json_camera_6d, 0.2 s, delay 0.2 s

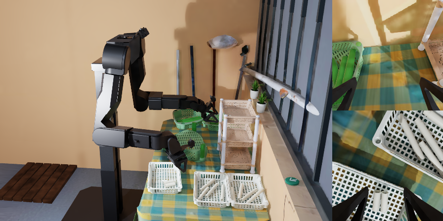R 72 272 1663, 34 84 42, 37 29 -88, 54. L 306 39 2129, 84 51 17, -11 47 -88, 99. Base. Camera 921, 0 -94 -34
{"right": {"position": [0.072, 0.272, 1.663], "rotation": [0.862, -0.458, 0.215, 0.373, 0.289, -0.882], "gripper": 0.054}, "left": {"position": [0.306, 0.039, 2.129], "rotation": [0.529, -0.721, -0.447, -0.106, 0.466, -0.878], "gripper": 0.099}, "base": [0.000, 0.000, 0.000]}

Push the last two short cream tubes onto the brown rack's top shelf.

{"right": {"position": [0.021, 0.302, 1.659], "rotation": [0.918, -0.349, 0.189, 0.303, 0.311, -0.901], "gripper": 0.055}, "left": {"position": [0.306, 0.039, 2.129], "rotation": [0.528, -0.722, -0.447, -0.106, 0.466, -0.878], "gripper": 0.099}, "base": [0.000, 0.000, 0.000]}
